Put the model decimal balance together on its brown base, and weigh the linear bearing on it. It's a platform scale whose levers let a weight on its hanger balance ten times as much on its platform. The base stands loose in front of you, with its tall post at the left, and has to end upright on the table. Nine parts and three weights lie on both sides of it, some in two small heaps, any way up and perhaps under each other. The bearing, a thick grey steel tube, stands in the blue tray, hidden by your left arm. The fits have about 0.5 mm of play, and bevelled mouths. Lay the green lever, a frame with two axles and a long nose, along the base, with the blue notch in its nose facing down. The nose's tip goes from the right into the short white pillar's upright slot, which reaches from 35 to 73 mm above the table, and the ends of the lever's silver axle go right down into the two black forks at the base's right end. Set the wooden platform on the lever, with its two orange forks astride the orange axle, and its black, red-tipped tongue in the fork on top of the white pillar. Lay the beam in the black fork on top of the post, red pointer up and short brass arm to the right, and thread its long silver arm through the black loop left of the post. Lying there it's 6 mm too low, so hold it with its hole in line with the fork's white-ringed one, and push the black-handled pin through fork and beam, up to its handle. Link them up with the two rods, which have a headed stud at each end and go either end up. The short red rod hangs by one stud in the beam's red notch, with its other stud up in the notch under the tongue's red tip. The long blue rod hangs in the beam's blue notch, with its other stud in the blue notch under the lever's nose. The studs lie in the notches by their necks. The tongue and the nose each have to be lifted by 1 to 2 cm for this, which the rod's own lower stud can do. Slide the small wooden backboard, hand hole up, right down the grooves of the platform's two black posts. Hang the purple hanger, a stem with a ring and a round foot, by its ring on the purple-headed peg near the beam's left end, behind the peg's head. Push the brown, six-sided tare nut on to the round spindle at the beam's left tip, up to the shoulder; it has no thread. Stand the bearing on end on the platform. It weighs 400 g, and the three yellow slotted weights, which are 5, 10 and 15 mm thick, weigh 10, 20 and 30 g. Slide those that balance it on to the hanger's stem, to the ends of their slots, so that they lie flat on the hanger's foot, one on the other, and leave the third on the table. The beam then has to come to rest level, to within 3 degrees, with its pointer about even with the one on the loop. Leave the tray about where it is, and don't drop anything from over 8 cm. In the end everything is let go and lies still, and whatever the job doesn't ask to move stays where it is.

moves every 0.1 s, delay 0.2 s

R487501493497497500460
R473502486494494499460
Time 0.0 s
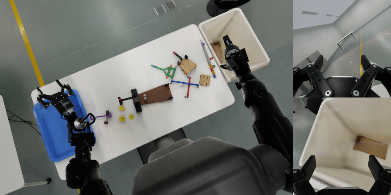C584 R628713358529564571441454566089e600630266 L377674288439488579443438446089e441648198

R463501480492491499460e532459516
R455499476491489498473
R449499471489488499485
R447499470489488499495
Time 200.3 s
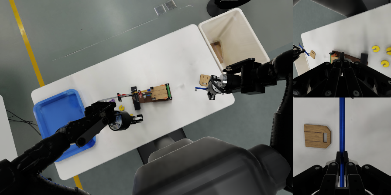C584 R583706286501600507510493599008e597581279 L494675242551586500585451520000e432576216

R442468512501497526492
R448472511501498523492
R446473511501497524492
R445474512501497524492
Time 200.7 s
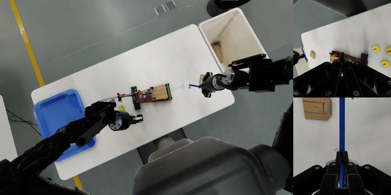C584 R572700288484598507510494599008e601577277 L494675242551586500585451520000e432576216

R450477511501498522492
R448477512502498523492
R445478513502498525492
R452482510501498522492
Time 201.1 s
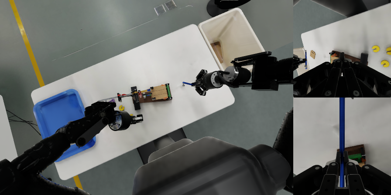C584 R559694290465593507509496599008e604577276 L494675242551586500585451520000e432576216

R450483510501498523492
R447484511501498524492
R454486510501498521492
R450487511501498523492e503524504
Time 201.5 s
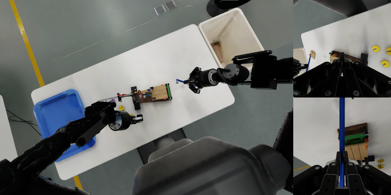C584 R549691292451587507509497600008e605579276 L494675242551586500585451520000e432576216

R446488511501497525492e500530505
R453490509501498522492
R449491510501497523492
R447492510501497524492
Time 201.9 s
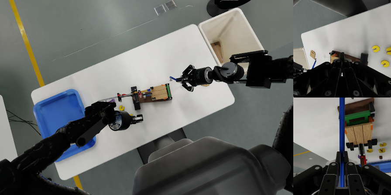C584 R536688294434575507508498600008e604585278 L494675242551586500585451520000e432576216

R454494509501498521492
R450495509501498523492
R447497510501498525492
R454498508501498522492
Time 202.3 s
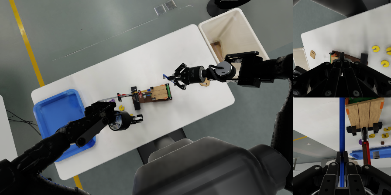C584 R527687296424565506506499600008e603591278 L494675242551586500585451520000e432576216

R450500509501498523492
R448503509501498525492
R454503508501498522492
R452510506501498523492
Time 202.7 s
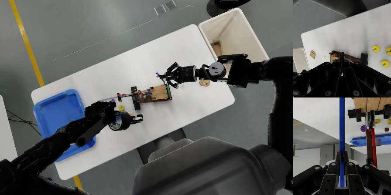C584 R514687298412548504505500600008e597604278 L494675242551586500585451520000e432576216

R451516502501498524492
R459515501501498520492
R471522490501499515492
R483525482500500511492
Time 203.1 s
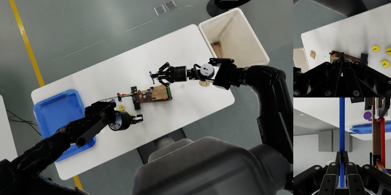C584 R504689299406534503503500600008e592615275 L494675242551586500585451520000e432576216

R491525480500500507492
R496524477500500505492
R499522478
R501519478
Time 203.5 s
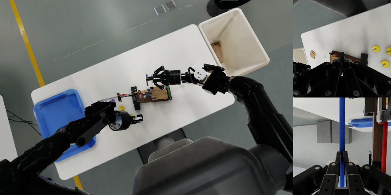C584 R500694296404527503503501600008e587627270 L494675242551586500585451520000e432576216

R502517480e504516487
R502513485e506513490
R502510487
R502507488
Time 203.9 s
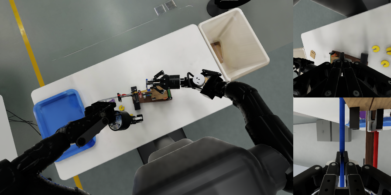C584 R500698291403525503503501600008e586631267 L494675242551586500585451520000e432576216

R502505489
R502504489
R503503491
R503503491
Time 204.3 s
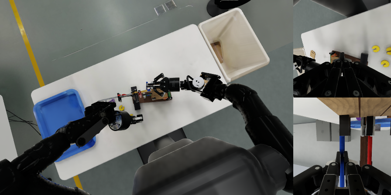C584 R500700288403525503503501600008e587632266 L494675242551586500585451520000e432576216

R503502492
R503502493
R503502495
R503502497
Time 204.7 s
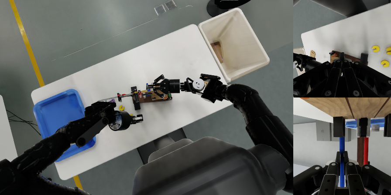C584 R501700286403524503503501600008e588632266 L494675242551586500585451520000e432576216

R503502498
R502501499
R502501499
hold
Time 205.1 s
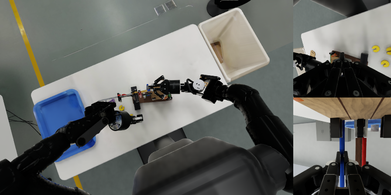C584 R501700286403525503503501600008e589632266 L494675242551586500585451520000e432576216

hold
hold
hold
hold
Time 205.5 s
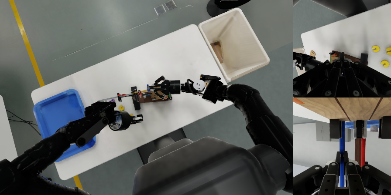C584 R501701286403525503503500600008e589632266 L494675242551586500585451520000e432576216

hold
R500501498498499499492
R501502497496499498492
R501503493492499497492
R501503492489499497492
R500501493491500498492
R499499496493500498492
R499495498496500499492
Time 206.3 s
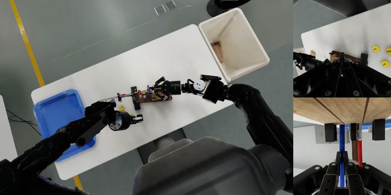C584 R502702284404527500502506600008e590632266 L494675242551586500585451520000e432576216

R499492500
R499489501
R499487502
R499486502
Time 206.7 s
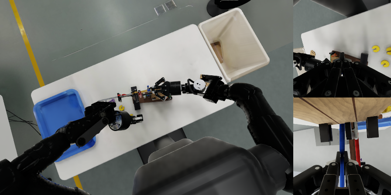C584 R502701283404528499502510599008e591630268 L494675242551586500585451520000e432576216

R499484501
R499483501
R499482501
R499482501e512485508
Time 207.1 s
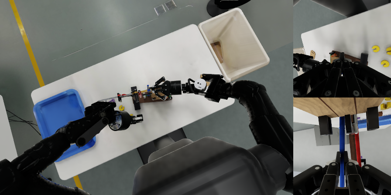C584 R502698283404528499502510599008e592628269 L494675242551586500585451520000e432576216

R499482501e512485507
R499485501
R499489501
R499492499503500500492
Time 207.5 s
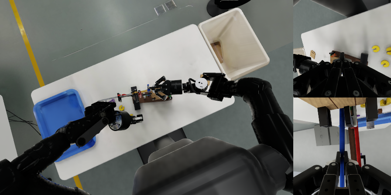C584 R502695283404528499502510599008e594625271 L494675242551586500585451520000e432576216

R500494496507500501492
R500495493509500501492
R500495491512500502492
R500496493510500502492
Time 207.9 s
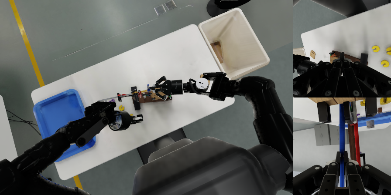C584 R503693282404528500502506600008e596624271 L494675242551586500585451520000e432576216

R500496495507500502492
R500496497505500501492
R499499498
R499502499e503506496
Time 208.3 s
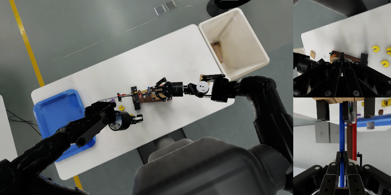C584 R503693281404527502502501600008e596623271 L494675242551586500585451520000e432576216

R499503500e503508495
R499505500
R499508501500500501492
R499508501
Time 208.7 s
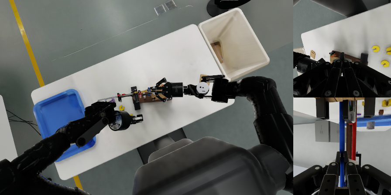C584 R503693281404527502502499600008e596624271 L494675242551586500585451520000e432576216

R498506500
R498503499
R498501499
hold
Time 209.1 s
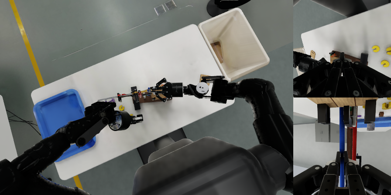C584 R503695281404526502502499600008e596626270 L494675242551586500585451520000e432576216

hold
hold
hold
hold
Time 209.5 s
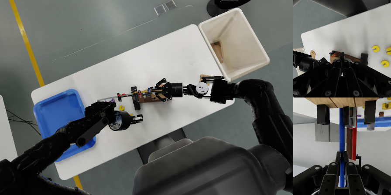C584 R503695281403526502502499600008e596627269 L494675242551586500585451520000e432576216

R500500500500500500514
R500500501500500500513
R500500501500500500510
hold
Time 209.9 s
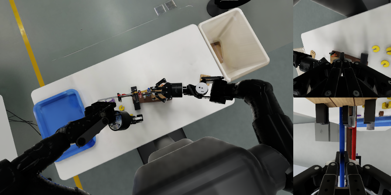C584 R502695280403526502502499600019e596627269 L494675242551586500585451520000e432576216

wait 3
R506494500
R511489499
R521478499
R529469500
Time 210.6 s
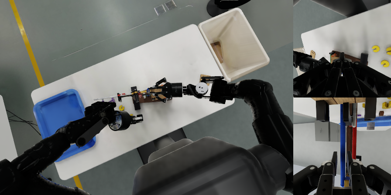C584 R503695280403525502502500600020e597626270 L494675242551586500585451520000e432576216

R525472500
R519479500
R513486500
R508492500
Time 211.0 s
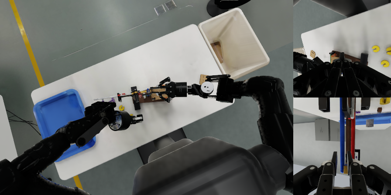C584 R508689280403525502502500600020e602621271 L494675242551586500585451520000e432576216

R505495501
R504497501
R502498501
hold
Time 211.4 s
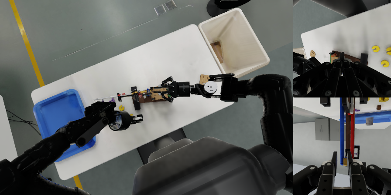C584 R510687280403525502502500600020e604619272 L494675242551586500585451520000e432576216

hold
hold
hold
hold
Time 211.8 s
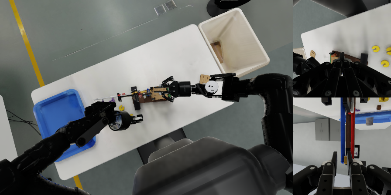C584 R510686280403526502502499600020e605618272 L494675242551586500585451520000e432576216

hold
hold
hold
hold
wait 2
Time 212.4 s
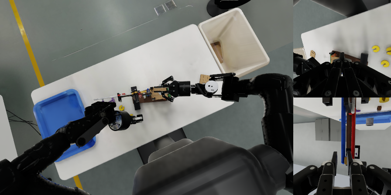C584 R510687281403526502502499600020e605618272 L494675242551586500585451520000e432576216

hold
hold
R511504501504496495540
R520508502508493490540
R530512503512489485540
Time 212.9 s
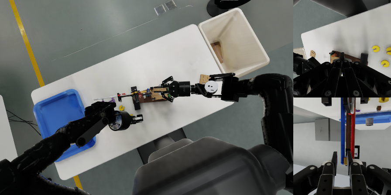C584 R510687280403526502502499600032e605618272 L494675242551586500585451520000e432576216

R536515504515487481530
R540516506517485479518
R543517506518485478507
R545517507518484477500
